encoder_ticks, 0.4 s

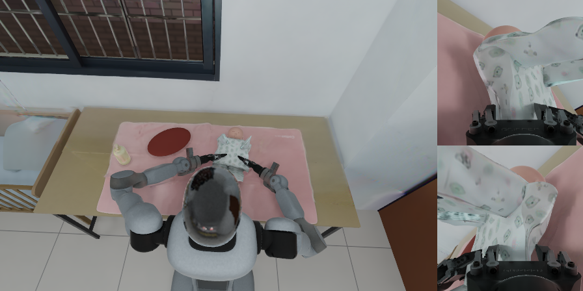R joints -55 56 2 75 77 -22 -24, 583 -132 53, 67 70 -25, 28 -55 -79, 57. L joints 19 -50 57 -72 -107 3 19, 594 -20 57, 51 -80 -31, -41 -55 73, 59. Camera -190 -15 1308, 56 2 -83, 6 -100 2
1423,2683,2066,2907,2920,1794,1779,57,2262,1474,2701,1233,825,2077,2269,59

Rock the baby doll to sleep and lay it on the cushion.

1408,2655,2091,3007,2962,1752,1854,17,2242,1535,2687,1129,804,2086,2216,19
